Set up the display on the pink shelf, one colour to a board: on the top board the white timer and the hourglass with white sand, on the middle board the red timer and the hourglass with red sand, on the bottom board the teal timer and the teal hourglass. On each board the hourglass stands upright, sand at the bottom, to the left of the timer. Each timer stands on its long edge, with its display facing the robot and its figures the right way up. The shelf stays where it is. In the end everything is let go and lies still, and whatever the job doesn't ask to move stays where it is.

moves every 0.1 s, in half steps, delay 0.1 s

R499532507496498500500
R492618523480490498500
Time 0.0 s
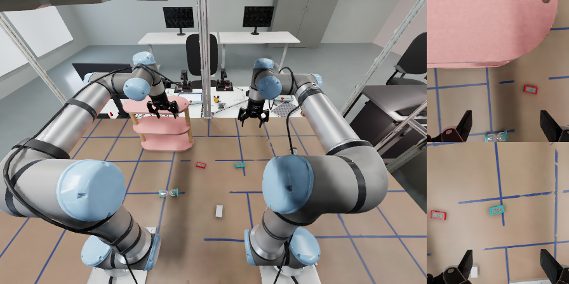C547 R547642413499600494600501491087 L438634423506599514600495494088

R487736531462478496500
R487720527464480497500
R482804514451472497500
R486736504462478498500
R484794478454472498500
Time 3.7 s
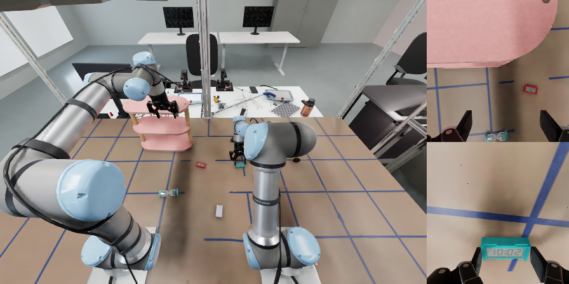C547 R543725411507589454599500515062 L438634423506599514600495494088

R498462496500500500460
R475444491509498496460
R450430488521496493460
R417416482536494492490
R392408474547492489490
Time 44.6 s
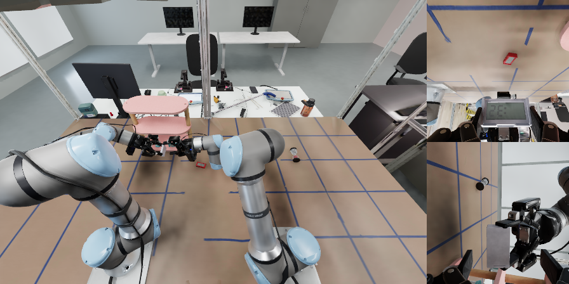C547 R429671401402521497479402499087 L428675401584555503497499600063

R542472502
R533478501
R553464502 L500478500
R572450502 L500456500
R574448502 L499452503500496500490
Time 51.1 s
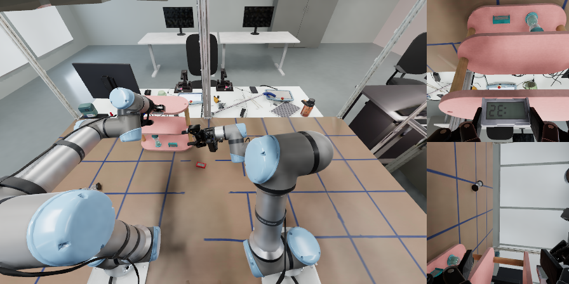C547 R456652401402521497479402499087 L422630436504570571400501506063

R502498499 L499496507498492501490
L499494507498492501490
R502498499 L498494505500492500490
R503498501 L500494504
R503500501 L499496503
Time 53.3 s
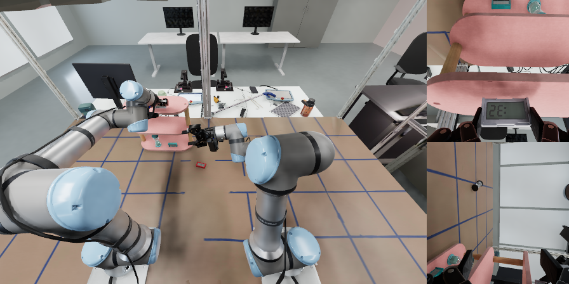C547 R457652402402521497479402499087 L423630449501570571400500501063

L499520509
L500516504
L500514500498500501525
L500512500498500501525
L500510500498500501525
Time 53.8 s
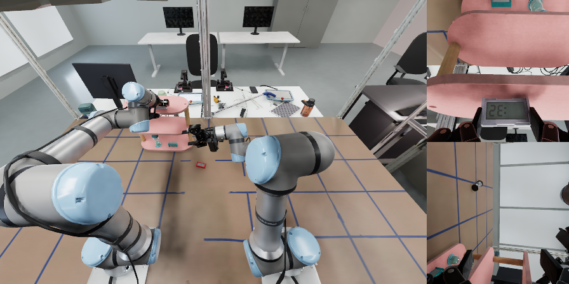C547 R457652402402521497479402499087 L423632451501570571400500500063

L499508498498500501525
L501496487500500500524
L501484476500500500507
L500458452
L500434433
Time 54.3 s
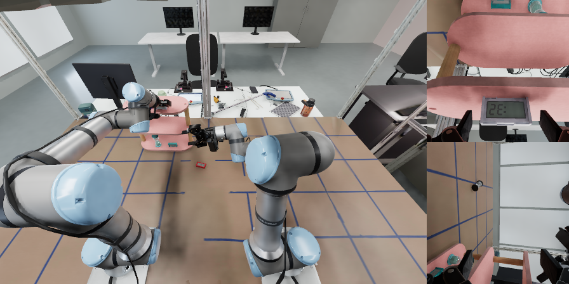C547 R457652402402521497479402499087 L423632449500571571400500500088

L500418416
L498408406
L499428425
L499450446
L500472468
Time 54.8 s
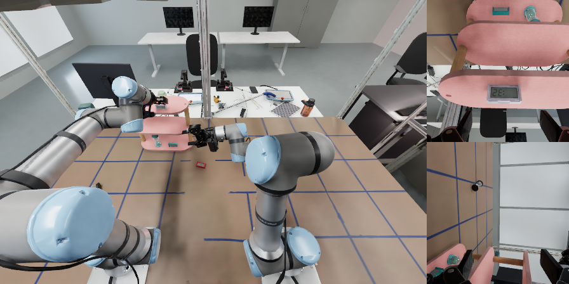C547 R457652402402521497479402499087 L423621438500570571400500500088

L499486483
L499494492
L498498496
hold
hold
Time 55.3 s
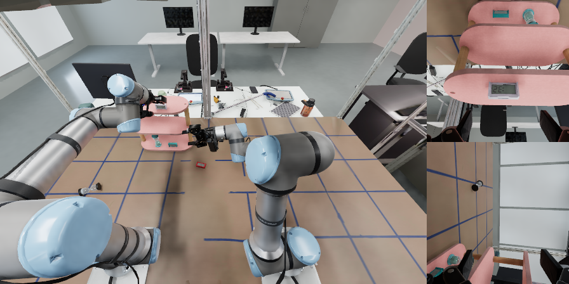C547 R457652402402521497479402499087 L423618435500571571400500500088

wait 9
L496502500498502501500
L486510502498502505500
L467524503496502510500
L446542505492504518500
L421564507489504526500
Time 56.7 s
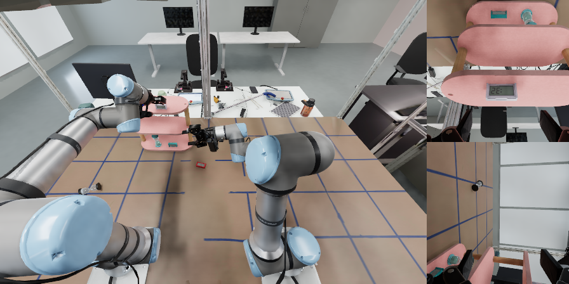C547 R457652402402521497479402499087 L421619436500571570400498501088

L396582506483506533500
L373598503479508539500
L353614496475512545500
L336628486471514549500
L321638475465518551500
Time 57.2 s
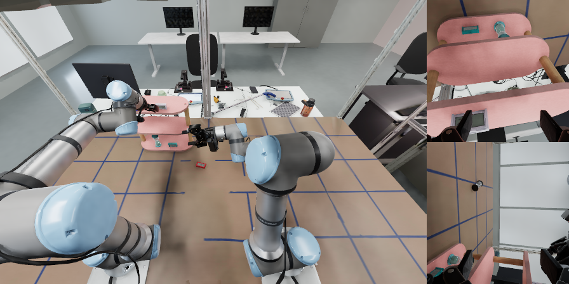C547 R457652402402521497479402499087 L405632436489576564402481506088

L309648462459520554500
L301654448453522554500
L297660433449526554500
L346622443460520538500
L345624430455522538500
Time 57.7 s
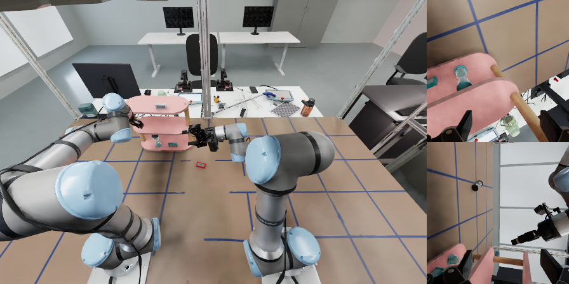C547 R457652402402521497479402499087 L377654431473583549412458522088

L346626415452524535500
L333636396444528536500
L328644377437532535500
L330646361432534530500
L372612389448526521500
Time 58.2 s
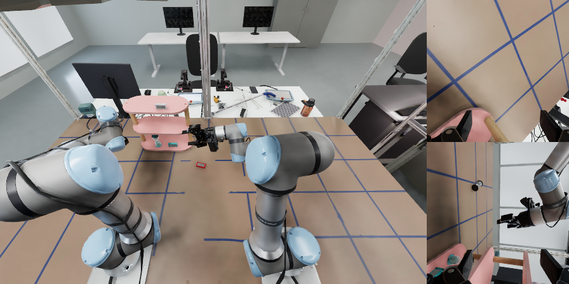C547 R457652402402521497479402499087 L353674418461587531426451546088

L381608380447528518500
L390604375445528514500
L391608361440532512500
L394608349438534508500
L403604345439534504500
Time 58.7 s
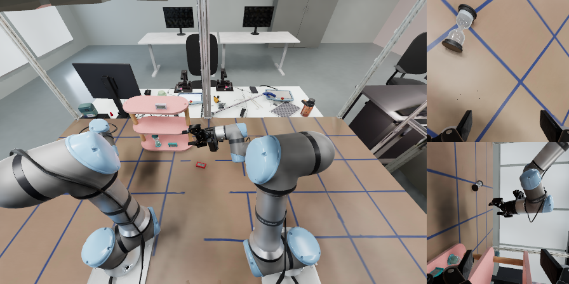C547 R457652402402521497479402499087 L332693397455589509441463572088

L416596349442532500500
L429586356445530497500
L442576366450528495500
L455564380456524494500
L464554398463520494500
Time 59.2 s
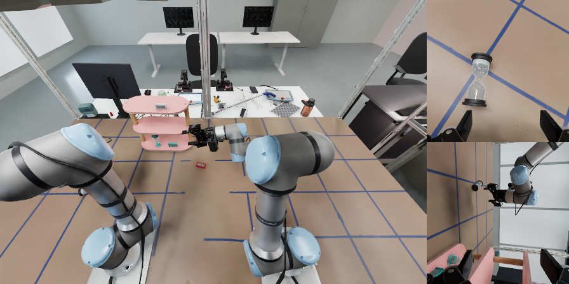C547 R457652402402521497479402499087 L321705377455589492453485587088

L473542420472516494500
L483530442479512496500
L489518463486508497500
L493510479492504497500
L497506488
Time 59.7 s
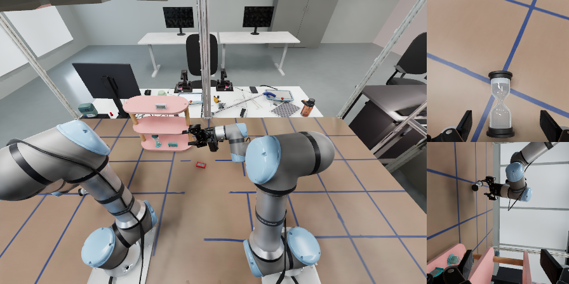C547 R457652402402521497479402499087 L317711366457588482460498592088

L500502494
L500502496
hold
hold
hold
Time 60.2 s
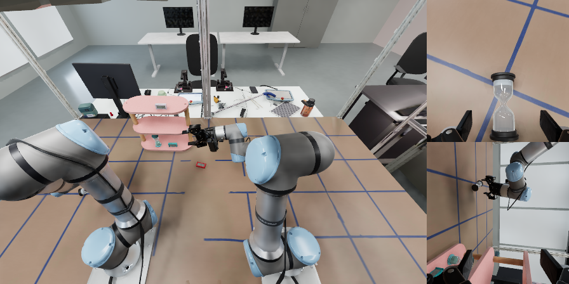C547 R457652402402521497479402499087 L317712364457589481460500592088

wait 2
L503510501
L503522503
L505528502
L505538502500500500492
L505544502500500500492
L505542502500500500492
L503542501
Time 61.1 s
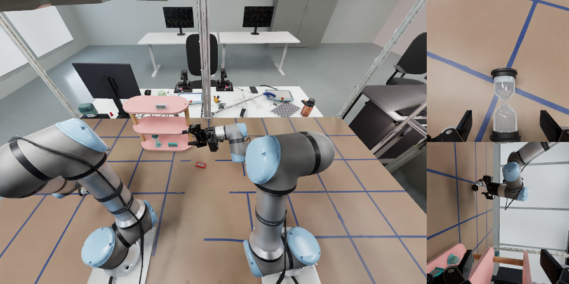C547 R457652402402521497479402499087 L317716365457589481460500592085

L503540501500500500489
L503536501500500500483
L501532502500500500483
L501526502501500502483
L501520502501500502488
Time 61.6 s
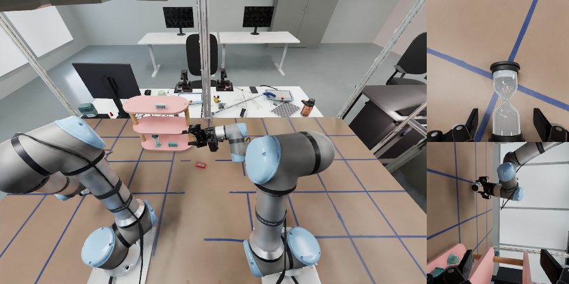C547 R457652402402521497479402499087 L318721365457589481460500592070

L501514502500500500460
L500510500498500501460
L500506500498500501460
L500504500498500501460
L501480502500500500460
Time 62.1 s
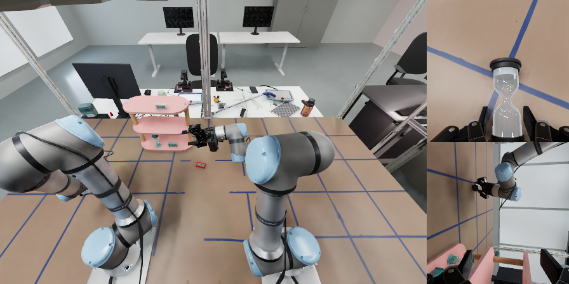C547 R457652402402521497479402499087 L318724365457588481460500592043

L501458502500500500465
L514434518508494494465
L529416533518488490465
L551396555529482481490
L569380571538476476490
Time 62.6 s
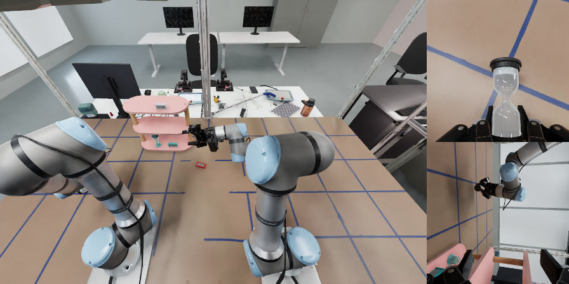C547 R457652402402521497479402499087 L319717366459590483458499591036

L580368584542472472490
L588360591546470470490
L569390571536478477490
L571388572538476476490
L574386573537476474490
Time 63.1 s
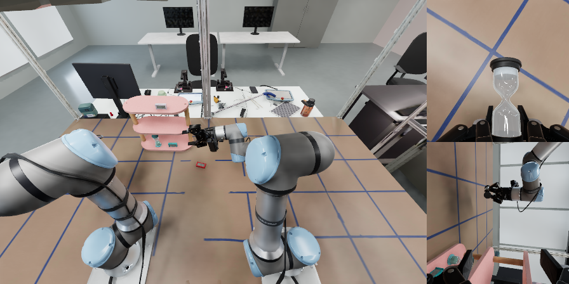C547 R457652402402521497479402499087 L331698379475597499445486582036

L582376583542474472490
L588366591545472468490
L569394571536478477490
L572392574536478477490
L575388577538476476490
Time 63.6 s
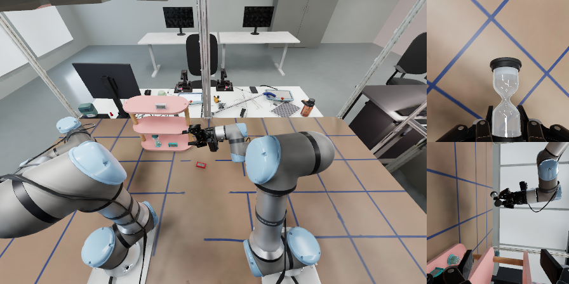C547 R457652402402521497479402499087 L342682389486598515433480572036

L583378585541474472490
L588368593545472468490
L569396573535478475490
L573394576537476474490
L575390577537476474490
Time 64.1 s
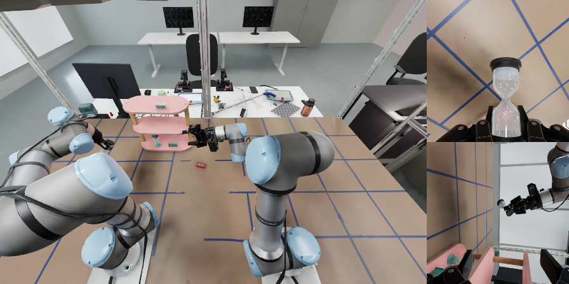C547 R457652402402521497479402499087 L353665401497594534422477557036

L584380587542474472490
L591370594546472470490
L572396574536478477490
L575394577538478476490
L577392581537476474490
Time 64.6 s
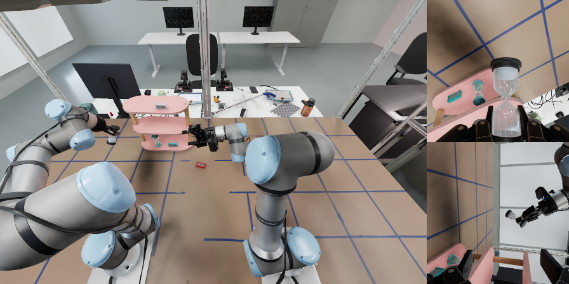C547 R457652402402521497479402499087 L366647415504584554411479540036

L584382588542474472490
L592372596546472470490
L573398576536478477490
L575398577537478474490
L579394580537476474490
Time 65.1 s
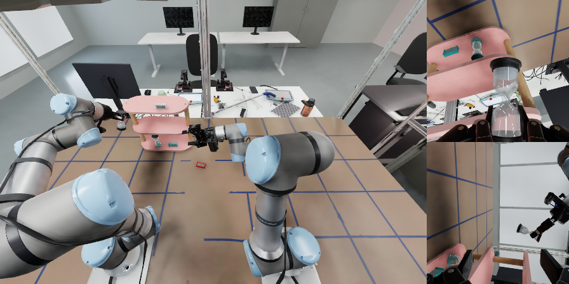C547 R457652402402521497479402499087 L378631427506571570404485524036

L587386590542474472490
L595376599545472468490
L575404577536478477490
L566416566532482478490
L556430557527484482490
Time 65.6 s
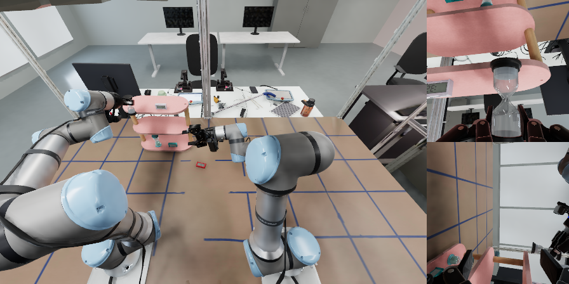C547 R457652402402521497479402499087 L389617439505556583401494510036

L540450540519488488490
L527466528513492490490
L515480515507496495490
L508488508
L504494505
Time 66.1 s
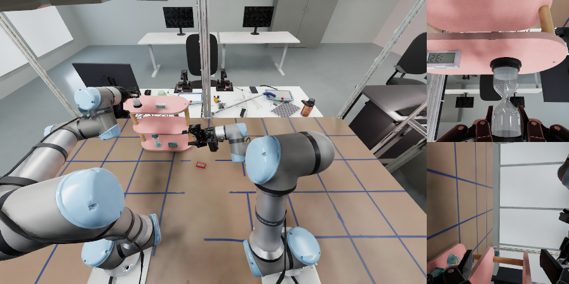C547 R457652402402521497479402499087 L394610445504548588400500504036

L503496503
hold
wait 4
L498504512
L498506522
L500508532
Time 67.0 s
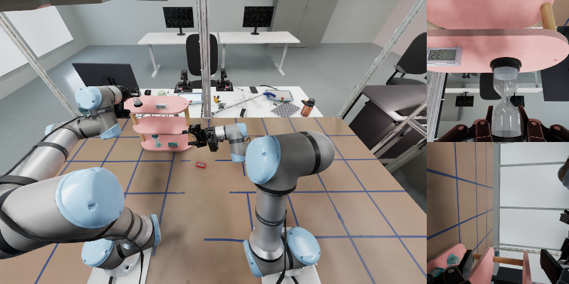C547 R457652402402521497479402499087 L395609446504547588400500504036

L501506528
L500510532
L501512534
L501514539
L502524536
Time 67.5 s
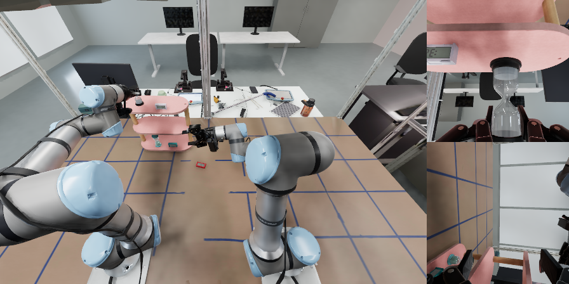C547 R457652402402521497479402499087 L395610450504547588400500504036

L502530532
L502536525
L501538517
L500540511
L500540506
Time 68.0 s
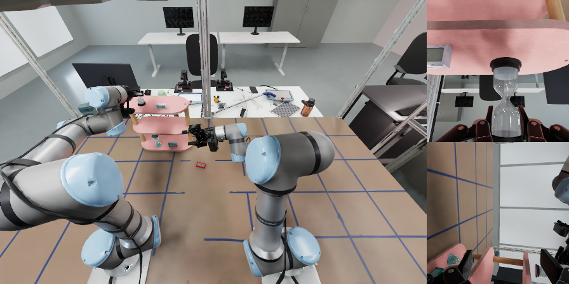C547 R457652402402521497479402499087 L395614455504547588400500504036

L499536503
L501530502
L500524500
L500516500500500500540
L500512500500500500540
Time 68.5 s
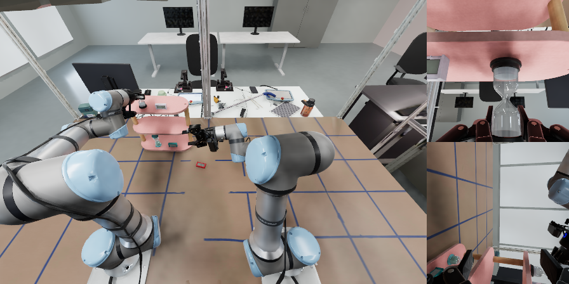C547 R457652402402521497479402499087 L395619455504547588400500504036

L500508500500500500540
L500506500500500500540
L501496487499500498540
L500488474499500498532
L498460438499500498516
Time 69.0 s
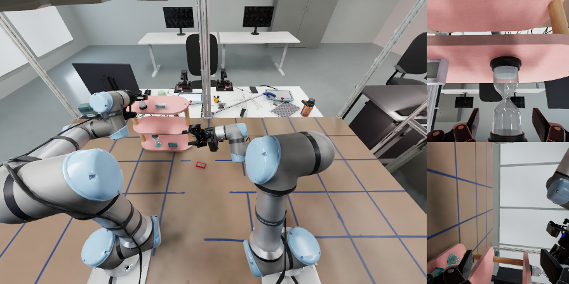C547 R457652402402521497479402499087 L395620455504547588400500504074

L495434405500500500512
L493416379500500500509
L493404362
L493398353
L494396349
